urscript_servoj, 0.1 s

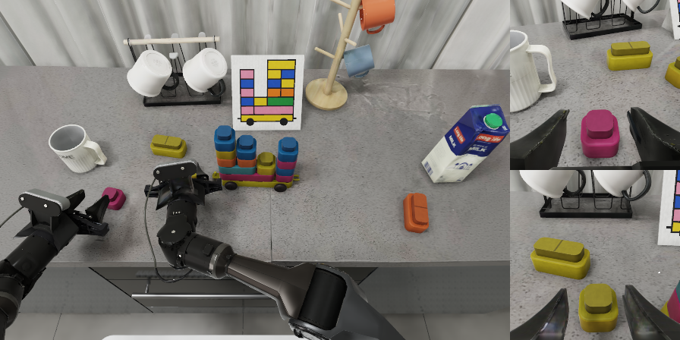R joints 64 133 -114 -76 57 96, 399 154 84, 94 10 -34, 11 -99 0, 47. L joints 37 75 -27 80 -52 -51, 323 344 85, 91 -24 -34, -25 -97 0, 45. Camera -3 5 697, 55 -1 -84, 0 -100 1
servoj([1.1084, 2.3271, -1.9858, -1.3297, 0.9867, 1.6802]) # right
rq_move(133) # right
servoj([0.6524, 1.3033, -0.4780, 1.3988, -0.9139, -0.8926]) # left
rq_move(139) # left

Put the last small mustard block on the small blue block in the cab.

servoj([1.1078, 2.3347, -1.9932, -1.3297, 0.9847, 1.6852]) # right
rq_move(134) # right
servoj([0.6513, 1.3002, -0.4771, 1.3965, -0.9186, -0.8973]) # left
rq_move(140) # left
